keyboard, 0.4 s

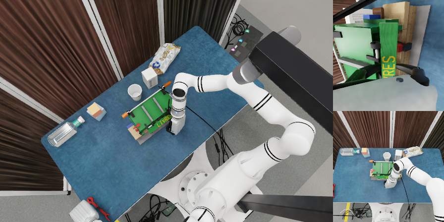R 6 1084 347, -55 63 54, 39 77 -50, 26, tips -9 76 129, -8 125 135, -15 88 81, -33 87 76, -52 92 73. L -325 1086 -78, 0 100 -1, -79 0 61, 30, tips -7 72 138, -6 124 144, 6 89 89, 23 90 84, 42 97 82. Camera 1201, 0 94 33, 100 0 0

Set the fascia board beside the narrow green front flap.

R> a4 s3 x26 L> x1
